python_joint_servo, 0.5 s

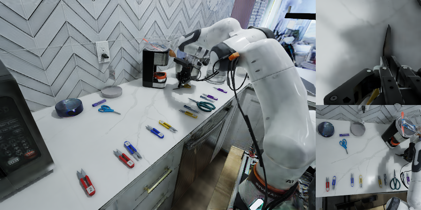R joints -21 43 -29 -74 39 102 55, 589 -397 18, 13 31 -94, 93 -38 0, 12. Camera 152 512 478, 48 -70 -53, -81 -59 5
arm.servo_j([-0.364, 0.743, -0.498, -1.300, 0.683, 1.786, 0.960])
arm.gripper.move(0.012)

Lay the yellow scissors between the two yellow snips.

arm.servo_j([-0.319, 0.598, -0.467, -1.393, 0.535, 1.691, 0.716])
arm.gripper.move(0.000)
